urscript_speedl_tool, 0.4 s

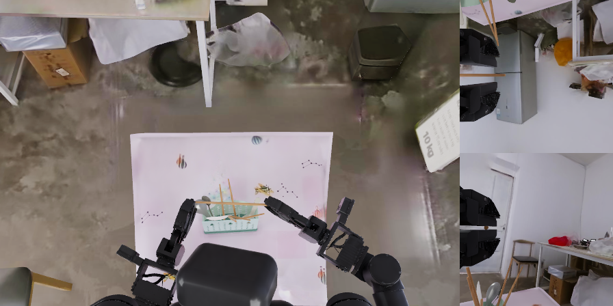R 96 1019 350, -84 -9 54, -1 99 15, 5. L -119 1018 343, 35 0 94, 1 -100 0, 25. Camera 1359, -1 90 44, 100 1 0

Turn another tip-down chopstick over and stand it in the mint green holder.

speedl(in_tool([0.000, 0.000, 0.000, 0.00, 0.00, 0.00]), a=5) # right
rq_move(255) # right
speedl(in_tool([-0.002, 0.001, 0.022, -0.01, 0.00, 0.00]), a=5) # left
rq_move(255) # left
